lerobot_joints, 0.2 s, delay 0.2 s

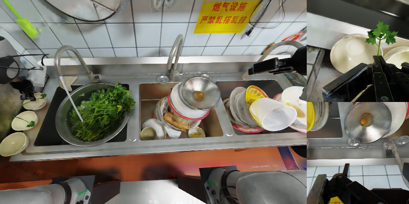R joints -1 -64 -8 -159 -4 127 -5, 353 -404 634, 51 2 -86, -1 100 1, 88. L joints 1 14 24 -129 20 139 -99, 463 629 337, -14 27 -95, -95 -31 5, 5. Camera 74 -3 937, 50 -6 -87, -6 -100 3
{"right_j1.pos": -0.8, "right_j2.pos": -63.9, "right_j3.pos": -7.5, "right_j4.pos": -159.0, "right_j5.pos": -3.7, "right_j6.pos": 126.5, "right_j7.pos": -4.7, "right_grip.pos": 100, "left_j1.pos": 0.9, "left_j2.pos": 13.5, "left_j3.pos": 23.7, "left_j4.pos": -128.8, "left_j5.pos": 19.8, "left_j6.pos": 138.6, "left_j7.pos": -99.0, "left_grip.pos": 6}

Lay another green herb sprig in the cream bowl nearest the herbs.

{"right_j1.pos": -0.8, "right_j2.pos": -63.9, "right_j3.pos": -7.5, "right_j4.pos": -159.0, "right_j5.pos": -3.7, "right_j6.pos": 126.5, "right_j7.pos": -4.7, "right_grip.pos": 100, "left_j1.pos": 1.0, "left_j2.pos": 13.8, "left_j3.pos": 23.5, "left_j4.pos": -128.4, "left_j5.pos": 19.8, "left_j6.pos": 138.5, "left_j7.pos": -99.1, "left_grip.pos": 5}
